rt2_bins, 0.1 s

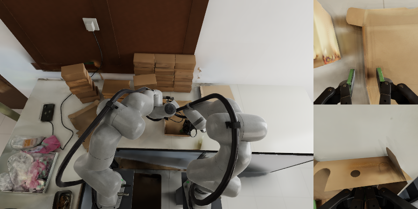R 367 -195 17, -8 45 -89, -100 -1 9, 0. L 512 -66 24, 40 4 -92, -3 -100 -5, 46. Camera -125 8 1235, 51 -1 -86, 2 -100 2

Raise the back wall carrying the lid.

0 128 128 128 128 128 128 255 128 128 128 128 128 128 127
